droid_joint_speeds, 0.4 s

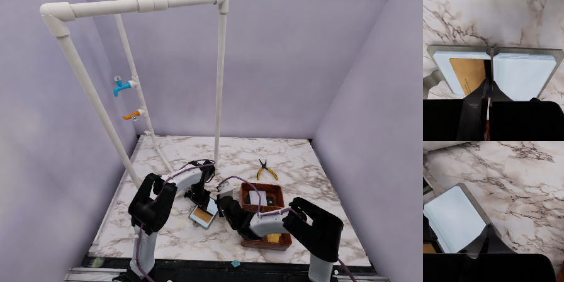R joints 56 109 46 34 29 15, 310 29 28, 82 36 -45, 40 -92 0, 0. L joints -30 115 81 -61 0 -88, 280 105 22, -8 5 -100, 84 -53 -9, 0. Camera -85 68 834, 71 0 -71, 2 -100 1

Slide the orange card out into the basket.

[0.00, 0.00, 0.00, 0.00, 0.00, 0.00, 1.00, 0.02, -0.12, -0.06, -0.07, 0.01, -0.02, 0.54]
